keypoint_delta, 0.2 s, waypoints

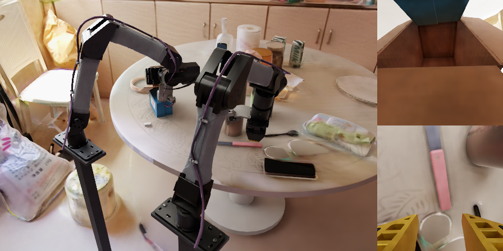R 220 657 894, -3 97 22, 25 -21 95, 44. L -112 572 1165, -30 36 88, -95 -5 -31, 72. Camera 730, 0 57 82, 100 0 0

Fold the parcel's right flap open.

R500501500502498505499500496 L494495487524486517496478501
